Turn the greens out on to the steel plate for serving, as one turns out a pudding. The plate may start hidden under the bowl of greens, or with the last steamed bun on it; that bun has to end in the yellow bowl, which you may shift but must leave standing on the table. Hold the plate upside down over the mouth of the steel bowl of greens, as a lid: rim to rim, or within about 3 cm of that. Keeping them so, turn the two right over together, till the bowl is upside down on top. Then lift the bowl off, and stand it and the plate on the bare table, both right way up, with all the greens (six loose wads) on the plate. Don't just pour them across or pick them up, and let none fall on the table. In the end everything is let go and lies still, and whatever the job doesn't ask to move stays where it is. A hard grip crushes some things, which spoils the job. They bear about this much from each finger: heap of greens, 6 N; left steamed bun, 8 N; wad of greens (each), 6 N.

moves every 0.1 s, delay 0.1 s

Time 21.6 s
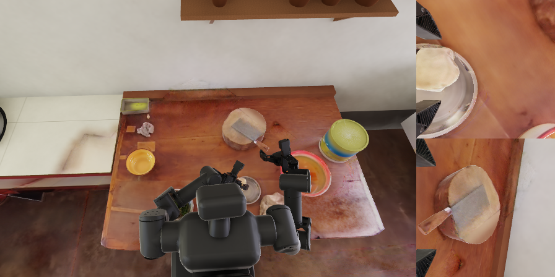C561 R589799401475559576595499532108e599788280 L555856365545585526577477441088e458786311

L501503501500500500495e495494511
L497503503501500501495
L499502501500500501495
L500501500500500500495
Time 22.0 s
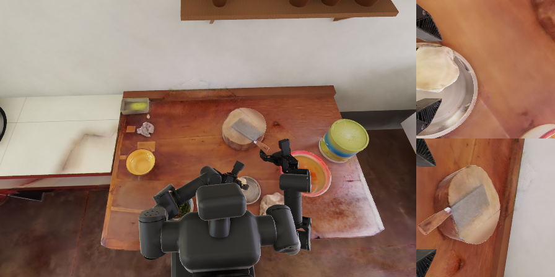C561 R589799401475559576595499532108e599788280 L555857365545585526577477441084e457784313

L500500500500500500495
L500500500500500500495
L500500501500500500495
L500500500500500500495
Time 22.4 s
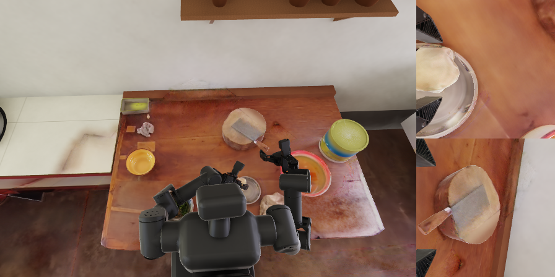C561 R589799401475559576595499532108e599788280 L555857365545585526577477441079e457784313

L500500500500500500495
L501500500500500500495
L500500500500500500495
L500500500500500500495
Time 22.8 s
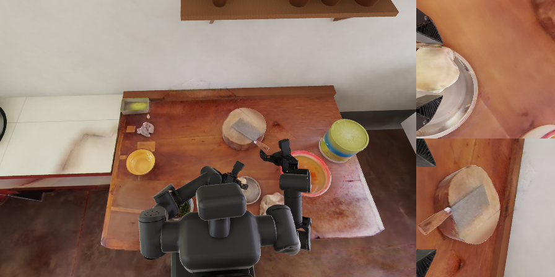C561 R589799401475559576595499532108e599788280 L555857365545585526577477441075e457784313

L500500500500500500495
L500500500500500500495
L500500500500500500495
L500500500500500500495
